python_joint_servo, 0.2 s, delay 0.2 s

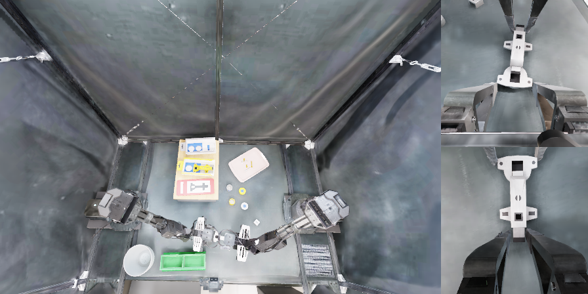R joints 30 10 34 -37 31 69, -141 -94 31, 10 43 -90, 98 -19 2, 16. L joints -19 20 36 135 14 -145, -121 8 16, -7 -71 -70, -99 10 0, 48. Camera -164 1 1135, 44 -2 -90, 1 -100 3
right.servo_j([0.531, 0.166, 0.595, -0.638, 0.535, 1.207])
right.gripper.move(0.016)
left.servo_j([-0.324, 0.342, 0.634, 2.354, 0.252, -2.526])
left.gripper.move(0.048)

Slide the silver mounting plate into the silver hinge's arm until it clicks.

right.servo_j([0.531, 0.164, 0.593, -0.647, 0.534, 1.214])
right.gripper.move(0.030)
left.servo_j([-0.324, 0.342, 0.628, 2.354, 0.254, -2.526])
left.gripper.move(0.005)
